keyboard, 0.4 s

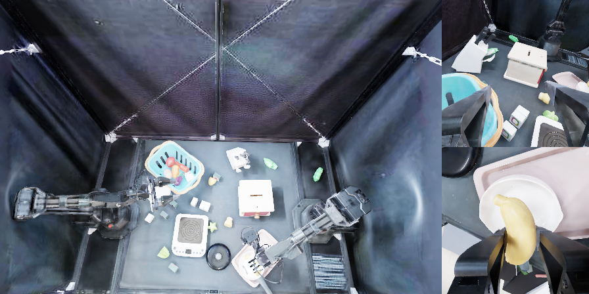R 163 1163 19, -15 98 -9, 86 18 48, 27. L -169 1015 297, 96 14 26, 29 -25 -93, 62. Camera 1243, 2 90 44, 100 -2 0

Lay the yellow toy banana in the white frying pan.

R> a1 f11 x27
